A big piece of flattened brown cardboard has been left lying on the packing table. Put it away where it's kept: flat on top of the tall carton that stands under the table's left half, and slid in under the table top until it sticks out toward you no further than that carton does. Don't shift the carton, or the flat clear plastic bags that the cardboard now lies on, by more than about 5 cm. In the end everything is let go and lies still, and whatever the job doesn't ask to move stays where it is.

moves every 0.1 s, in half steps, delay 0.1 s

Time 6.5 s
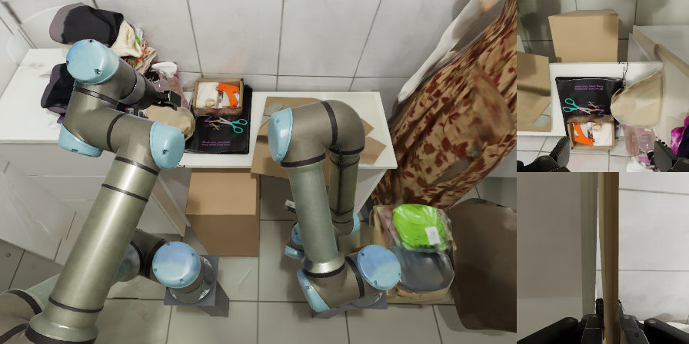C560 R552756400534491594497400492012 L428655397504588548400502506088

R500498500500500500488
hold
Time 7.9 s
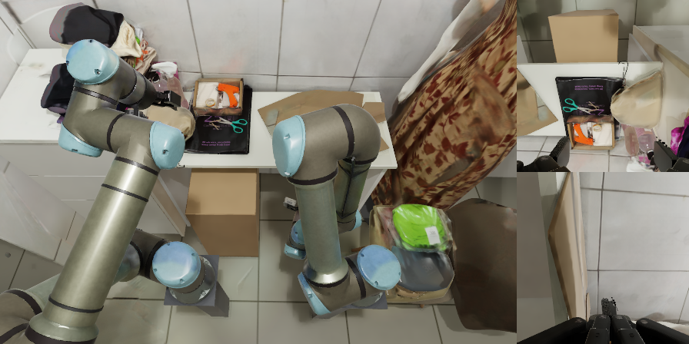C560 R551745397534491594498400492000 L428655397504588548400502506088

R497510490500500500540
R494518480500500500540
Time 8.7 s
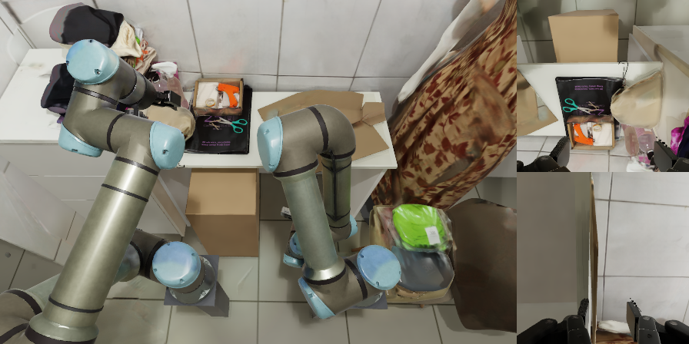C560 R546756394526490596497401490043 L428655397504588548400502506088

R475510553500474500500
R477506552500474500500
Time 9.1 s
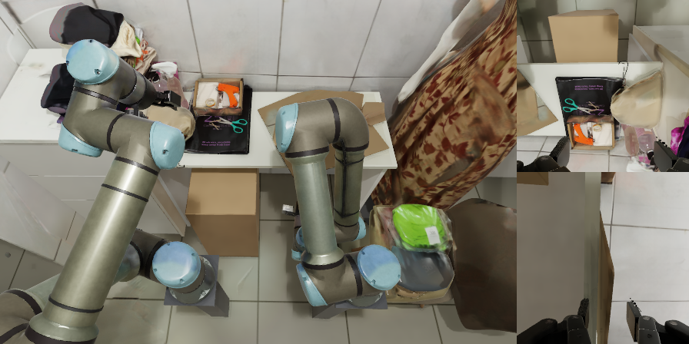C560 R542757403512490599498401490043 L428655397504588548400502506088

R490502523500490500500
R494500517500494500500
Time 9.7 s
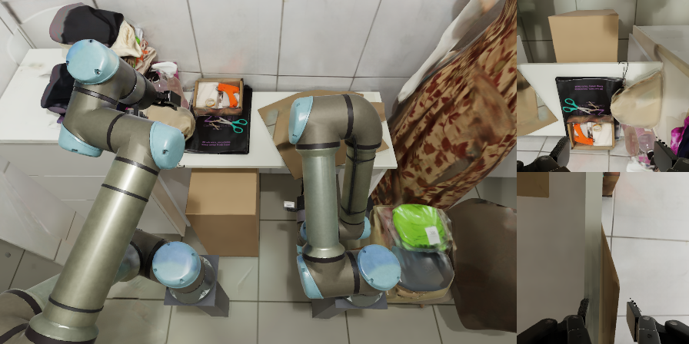C560 R540757407505490599498401490043 L428655397504588548400502506088

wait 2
R500500502500500500460
R500500502500500500460
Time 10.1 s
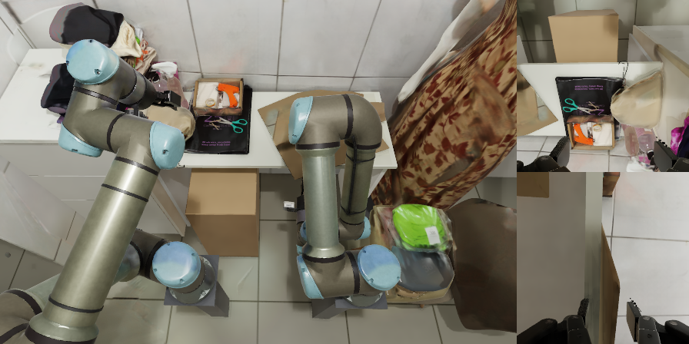C560 R540757407505490599498401490042 L428655397504588548400502506088

R500500500500500500460
R500498500500500500475
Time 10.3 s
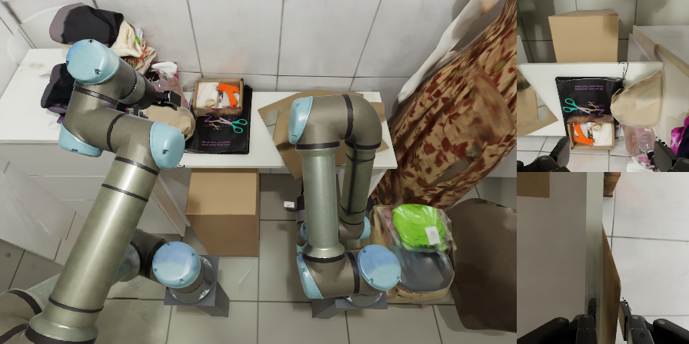C560 R540757407505490599498400490011 L428655397504588548400502506088

R500498500500500500490
R500500500500500500493
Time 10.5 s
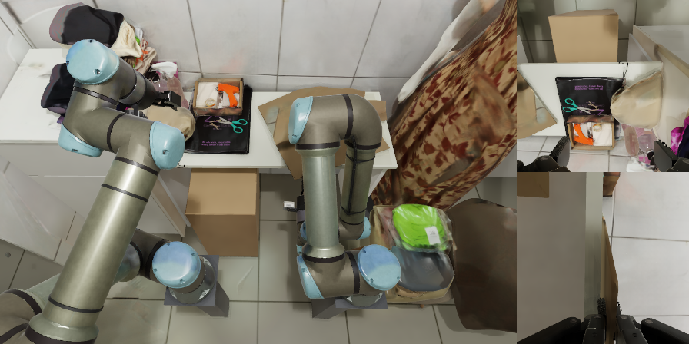C560 R540757407505490599498400490008 L428655397504588548400502506088

R500498500500500500493
R500498500500500500493
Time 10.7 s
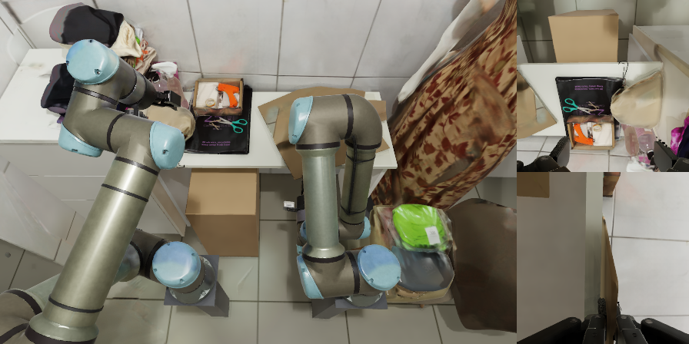C560 R540757407505490599498401490008 L428655397504588548400502506088

hold
hold
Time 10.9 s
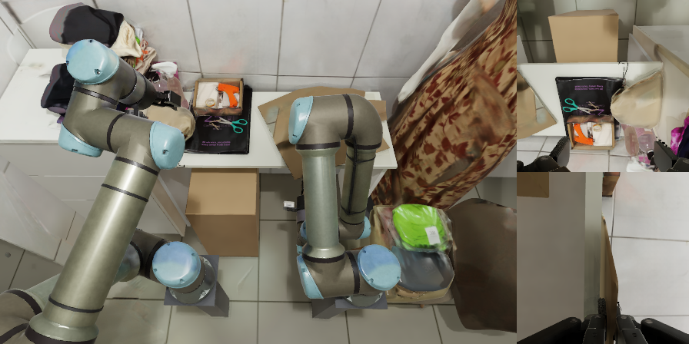C560 R540757407505490599498400490008 L428655397504588548400502506088

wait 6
R500494500
R500486500
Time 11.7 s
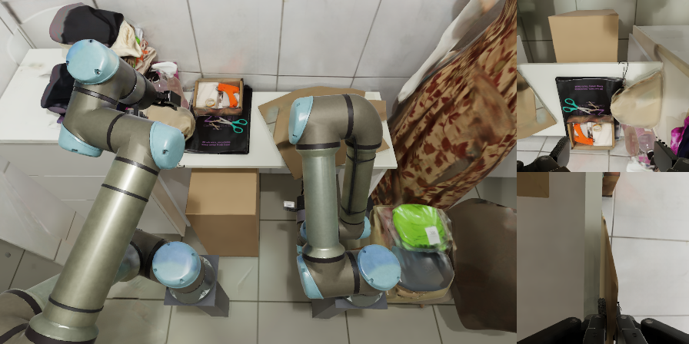C560 R540757407505490599498400490008 L428655397504588548400502506088

R500476498
R498468498
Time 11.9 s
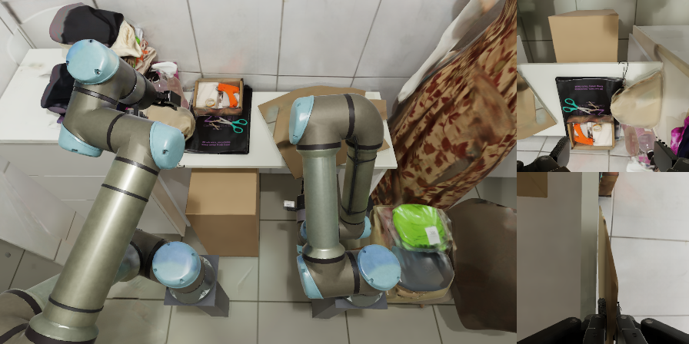C560 R540755407505490599498400490008 L428655397504588548400502506088

R498466498
R498466498
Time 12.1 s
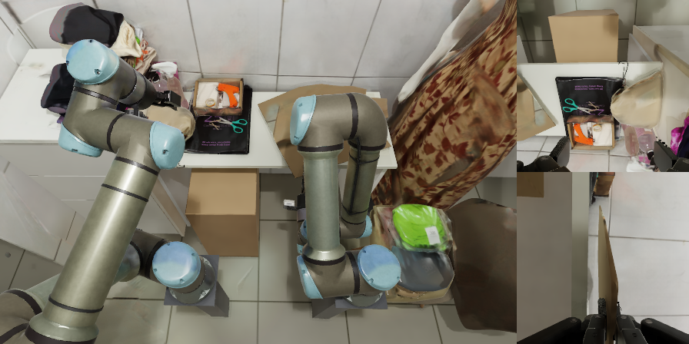C560 R540751407505490599499400490008 L428655397504588548400502506088

R498476496
R498482496
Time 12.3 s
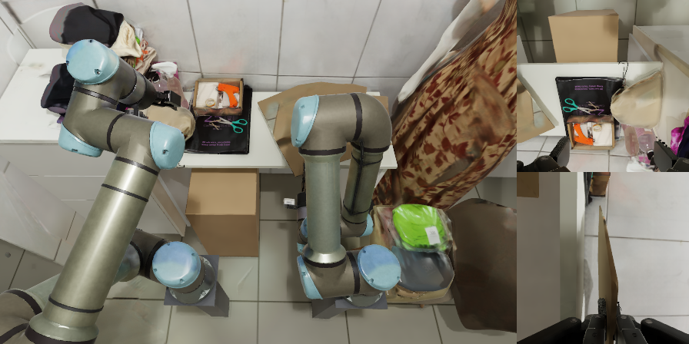C560 R540749407505490599499400490007 L428655397504588548400502506088

R498492498
hold
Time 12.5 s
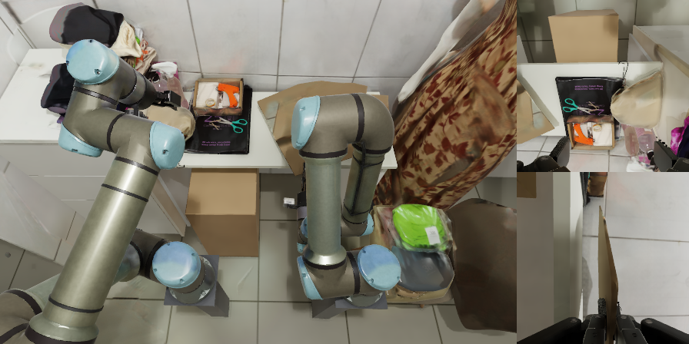C560 R540748406505490599499400490007 L428655397504588548400502506088

hold
hold
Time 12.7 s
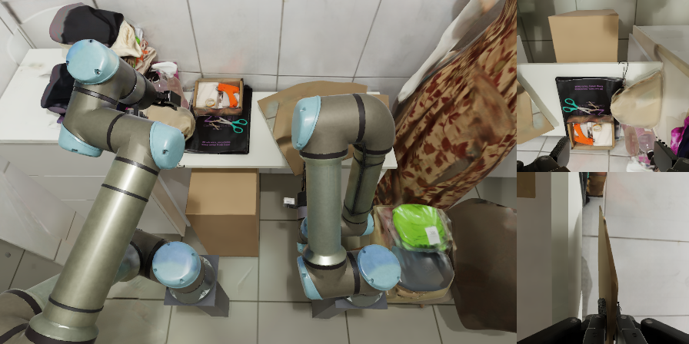C560 R540748406505490599499400490007 L428655397504588548400502506088

hold
R484502500500504500493
R466502497500510500493
R437500496500518500493
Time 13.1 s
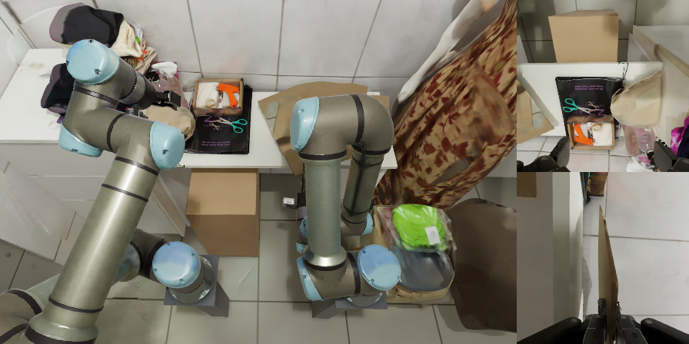C560 R537748406508490599498400491007 L428655397504588548400502506088

R425498495500524500493
R413500494500526500493
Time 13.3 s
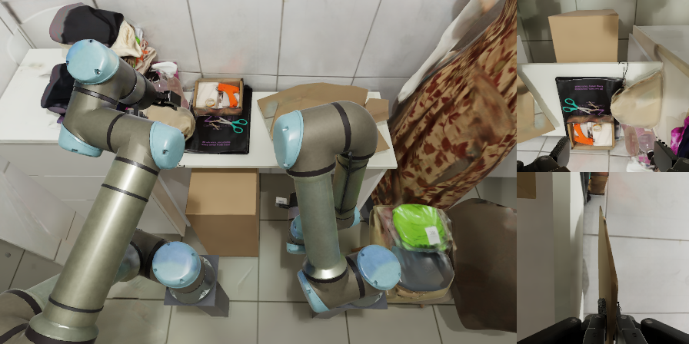C560 R531748406515491598497400491007 L428655397504588548400502506088

R413504494498526500493
R413510494498524502493
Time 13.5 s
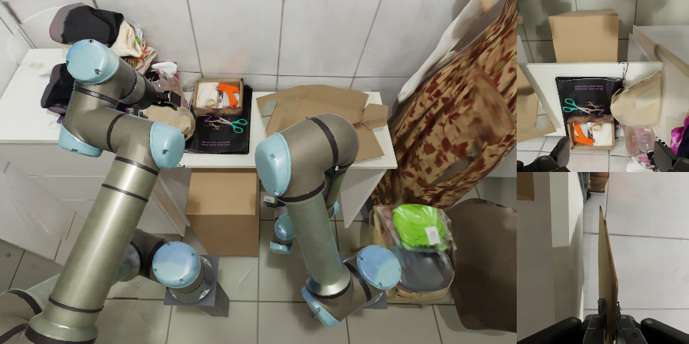C560 R523748405523491597497400491007 L428655397504588548400502506088

R415516494496524502493
R431526495496520500493
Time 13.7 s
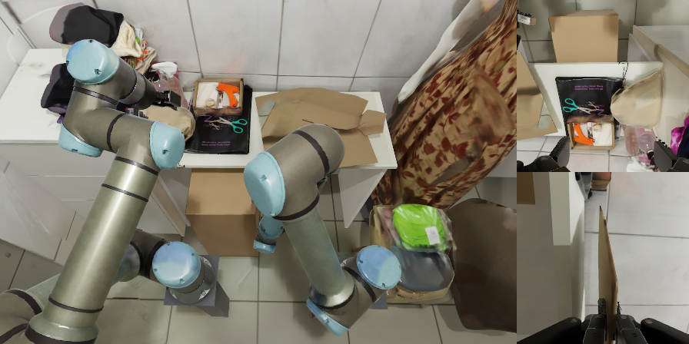C560 R516749405530492595497400492007 L428655397504588548400502506088

R445534495496518500493
R470536497498510500493
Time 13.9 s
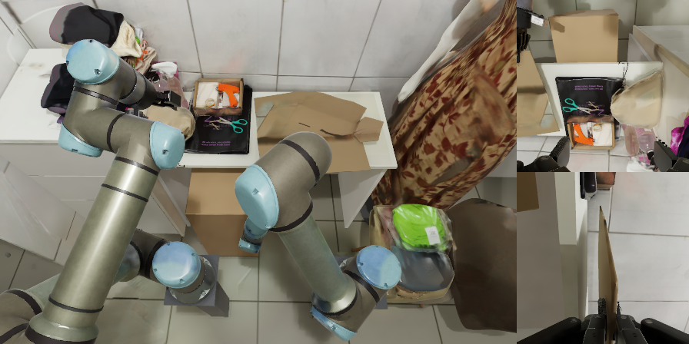C560 R510752404536493593497400494007 L428655397504588548400502506088

R480534500498506500493
R494526501
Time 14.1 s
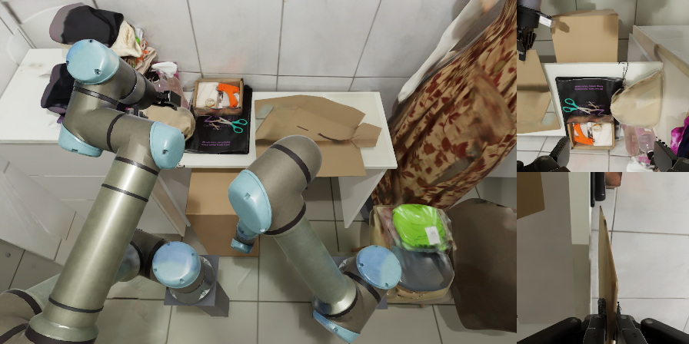C560 R508755404538494592497400494007 L428655397504588548400502506088

R496520500
R500510500
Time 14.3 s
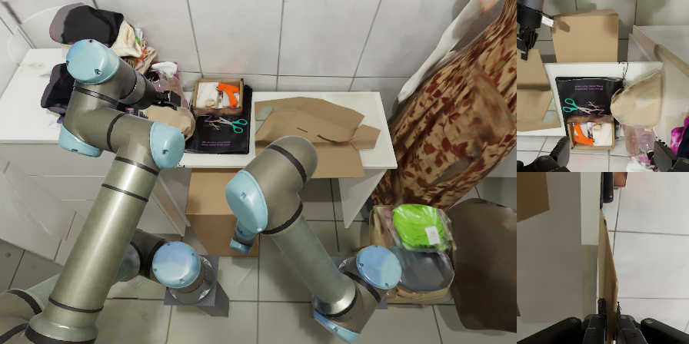C560 R508757404538494592496400495007 L428655397504588548400502506088

R500504500
hold
